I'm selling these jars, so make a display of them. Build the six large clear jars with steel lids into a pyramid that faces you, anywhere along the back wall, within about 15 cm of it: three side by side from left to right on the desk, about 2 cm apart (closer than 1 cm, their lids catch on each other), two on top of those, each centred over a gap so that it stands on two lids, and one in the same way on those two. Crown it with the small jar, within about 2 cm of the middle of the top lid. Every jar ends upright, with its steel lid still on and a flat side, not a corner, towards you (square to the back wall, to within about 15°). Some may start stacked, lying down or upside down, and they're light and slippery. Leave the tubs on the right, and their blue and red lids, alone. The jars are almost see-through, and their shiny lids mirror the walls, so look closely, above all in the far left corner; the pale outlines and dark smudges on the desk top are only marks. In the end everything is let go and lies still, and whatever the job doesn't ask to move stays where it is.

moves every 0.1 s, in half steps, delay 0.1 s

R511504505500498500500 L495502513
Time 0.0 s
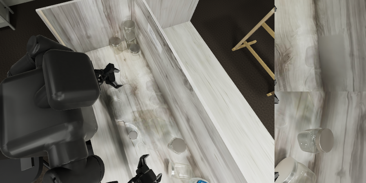C569 R530720228567557547557500418107e414661193 L476722361578560520524502403107e357657326

R525506508500494500500 L489504528
R559514520497480503500e589522437 L473510565503496499500e486488548
R587520532494466504500e634530421 L462514592503492497500e483482562
R605516535490460504500 L449520617504490500500
R606514537491462507500 L443520626503488497500
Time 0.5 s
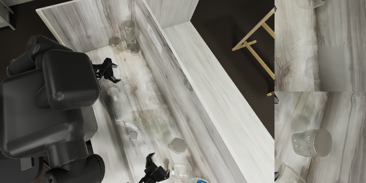C569 R542724233556561556570500429107e429665184 L471723374578558523527501404107e355655333

R584506528495474502500 L440518633504486495500e496492542
R558500517498488499500 L440516633503486497500e496492550
R522504509 L440514633503488497500
R509500504 L441512631502488494500
L440512633502486494500
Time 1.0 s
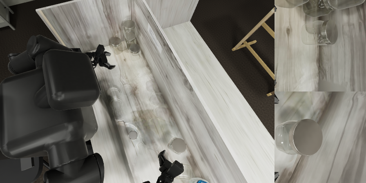C569 R556726238546564562580500440107e451669180 L457727406578554532538501407107e355655342

L440510633504484495500
L447506623504486495500
L452504610502488496500e521514543
L467502579502494496500
L479500552
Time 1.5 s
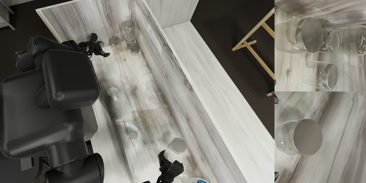C569 R556726238546564562580500440107e451669180 L444730434576550541547500412107e359658349

L493500523
L498498510
hold
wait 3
L512504503500494500500
L522510505500488500500
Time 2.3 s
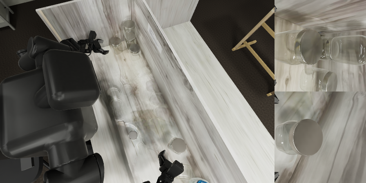C569 R556726238546564562580500440107e451669180 L442730439576550542548500413107e361660353

L547524511498484499500
L565538521498482499500
L569538526501490498500
L563536531
L543524527
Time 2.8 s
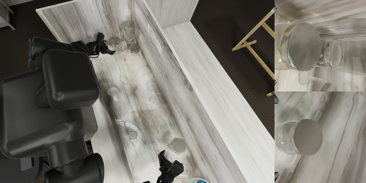C569 R556726238546564562580500440107e451669180 L453737444570550550558500419107e369667355

L534512518
L516508509
L508504501
hold
hold
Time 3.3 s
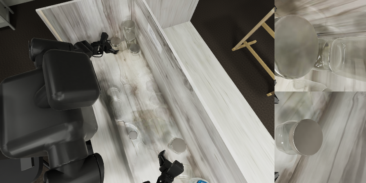C569 R556726238546564562580500440107e451669180 L458740447571549551558500419107e375670358

hold
L501502498499502502460
L500500500499502502460
L500500500500500500460
L498500499498500499460
L499500497498500499460
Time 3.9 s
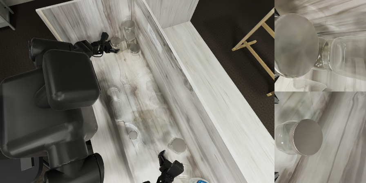C569 R556726238546564562580500440107e451669180 L458740447571550550558500418087e375670359

L498502499500500500460
hold
hold
L501488498
L500476496
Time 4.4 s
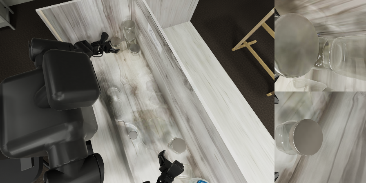C569 R556726238546564562580500440107e451669180 L458740447571550550557500418087e375670358

L507470462501502498490
L512474429501504498490
L523490388500506500490
L528500364499508502490
L540504352498510499490
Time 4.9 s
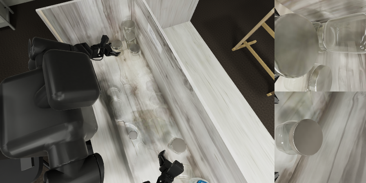C569 R556726238546564562580500440107e451669180 L463734432573549549555501416087e369667351

L543502355498508499490
L552498359496508498490
L557496363496508498490e488492482
L566496367498508499490e497498497
L575496366498512499490
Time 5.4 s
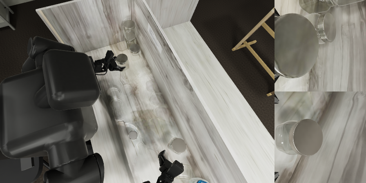C569 R556726238546564562580500440107e451669180 L475734398575549544550501413087e366667340

L585494373498512499490
L591492380496510498490
L599490385497508497490e550538505
L604490390499508497490e560542512
L609492394499512497490
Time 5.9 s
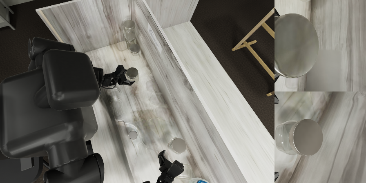C569 R556726238546564562580500440107e451669180 L496733368578550538543501410087e373673338

L614492398499510497490
L607492408499506497490
L601488414e589536504
L571490438498502499490e568524524
L550490458
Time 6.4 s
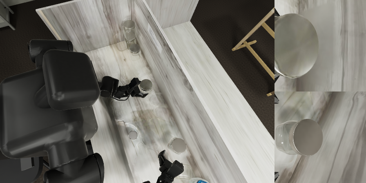C569 R556726238546564562580500440107e451669180 L519733346580550533538500408087e391683337

L522494483
L508498492e508502506
Le502500510
hold
hold
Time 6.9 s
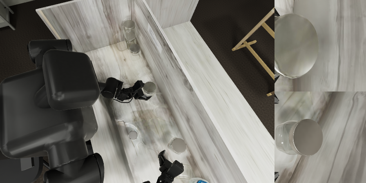C569 R556726238546564562580500440107e451669180 L524732342581550532537500407087e397684339

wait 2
L500514500
L498528499
L499534497e510500524
L502530496e514500530
L502520501
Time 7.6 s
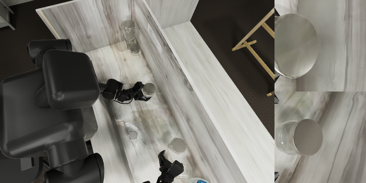C569 R556726238546564562580500440107e451669180 L523737342580550532538499407087e398684341

L500514500
L500506500
Le504500512
Le504500512
hold
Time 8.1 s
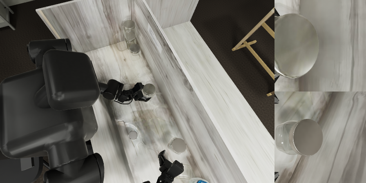C569 R556726238546564562580500440107e452669180 L523740342580550532537500407087e399684344

hold
hold
R506508507499498502500 L500500500501500498514
R512514514497496501500 L500500500501500498511
R526532532 L498502499502502501510
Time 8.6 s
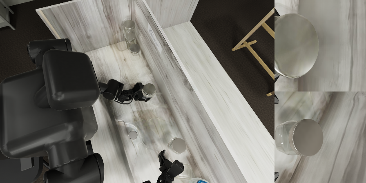C569 R557727238545564562581500441107e453669181 L524739342581549532537500407091e400684345

R536546549501496498500 Le506498522
R537548557 Le507498525
R535544551
R525530539
R518520529
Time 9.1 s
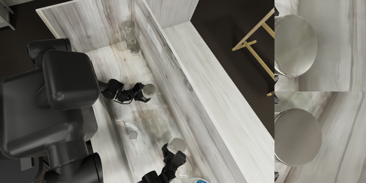C569 R564738248544565563582500443107e462674188 L524739342581549532536501407098e400684348

R509508515
R503502508 Le504500510
Le504500510
hold
hold
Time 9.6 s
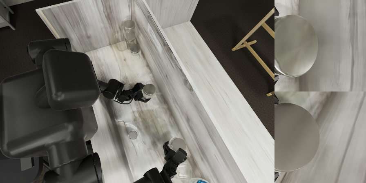C569 R566740251544564563582500443107e465675190 L523740342581549532536501407098e401684349

hold
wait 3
R500500500500500500460 L487492495
R500500500500500500460 L474484489
R500500500500500500460 L453474478
R500500500500500500460 L435466473
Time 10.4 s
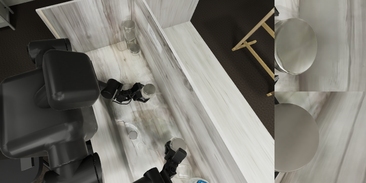C569 R566740251544564563582500443087e465675190 L520737341581549532537501407098e398683349

R498486506500494500460 L437466485500496500500
R495472513500490500460 L446472499500492500500
R479456550501470498490 L449464544501480498500
R464452587502452496490 L445454585503468499500
R453462615502444496490 L450450616505462498500
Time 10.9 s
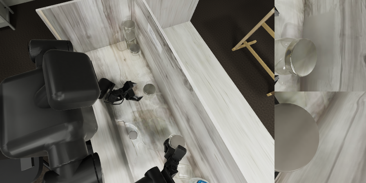C569 R562734258534564569590500456087e468674189 L507728345577548541547501412098e386679351

R445476627501444498490 L459450626506462496500
R439490633501446498490 L467450636506462496500
R437496632501448498490 L473450638506462496500e489496491
R431500634500448500490 L477448640506462496500e498502488
R431498634500446500490 L476450637506462496500
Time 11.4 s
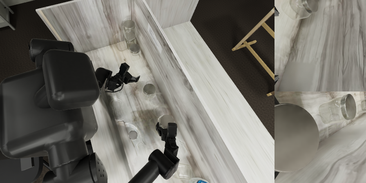C569 R546732289498564577600500502087e481675196 L498715377560543567573503432098e381676352

R438496624498450499490 L476446637507464494500
R444496615498456499490 L476446637507464494500
R463498584501474498490 L473444638507464494500
R477498555501490498490 L472442636507462494500
R492502520 L471442637505460493500e548518509
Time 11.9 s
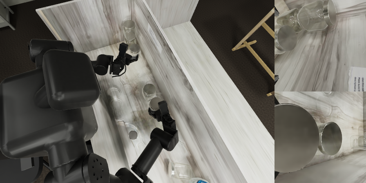C569 R532732315473564571593500536087e491677213 L491703411537538585591503458098e385677354

R496498509 L472442636505462493500
L474444626505468493500
L478448616502474494500
L484462584502484496500
L490470556503494499500
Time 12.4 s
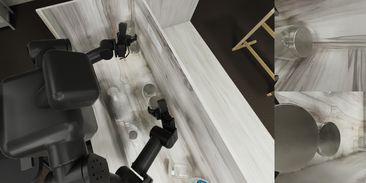C569 R532732317472565571593500536087e492677215 L484691440515535593599500484098e396680359

L495488524
L495494511e504502495
Le506504492
hold
hold
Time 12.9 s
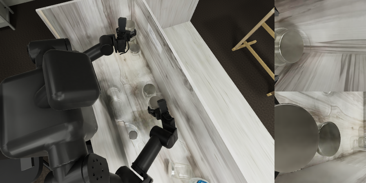C569 R532732317472565571593500536087e492677215 L483689446513534593599500486098e398679361

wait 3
R500514500
R500530500
R499536497
R498534499
R500524500
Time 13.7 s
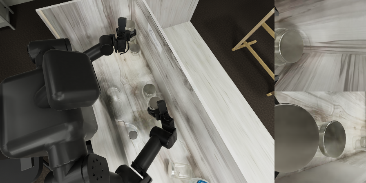C569 R532737317473565571593500536087e491677216 L483689446513534593599500486098e398680361

R498518499
R500508500
R500504500
hold
hold
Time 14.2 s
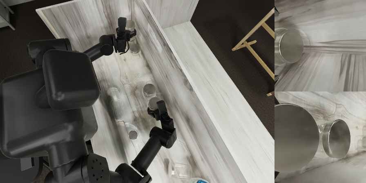C569 R532739317473565571593500536087e491677218 L483689446513534593599500486098e398680361

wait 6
R499502497500500500514 L502504510501498498509
R499502497500500500511 L505508519501498498509
R499502497500500500510 L509520545500498500507
L511526567
L510522576
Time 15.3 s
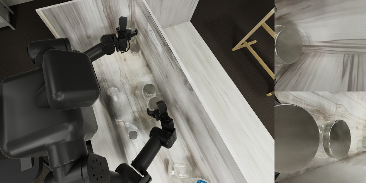C569 R532740317472564571593500536098e491678218 L485692451513534593599499486106e400680363

L508518570
L505512550
L501508533
L501502518
L499500508
